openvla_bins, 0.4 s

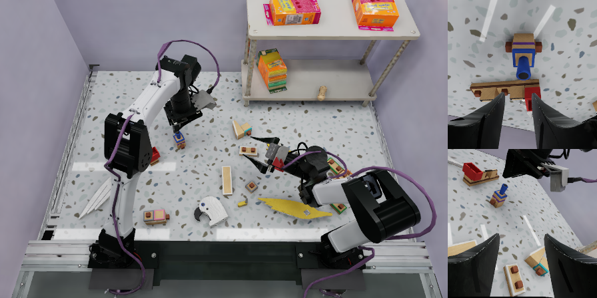R 79 -8 918, -91 -39 13, 38 -92 -5, 54. L -163 -76 1016, -1 48 88, 45 79 -42, 34. Camera 961, 1 -49 -87

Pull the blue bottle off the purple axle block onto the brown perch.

128 128 128 128 128 128 157 128 130 133 128 128 128 100
